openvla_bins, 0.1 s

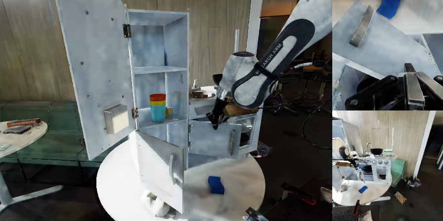R 227 75 783, -9 77 63, -95 13 -29, 0. Camera 218, -3 -95 -31

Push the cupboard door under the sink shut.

130 125 136 132 128 130 0
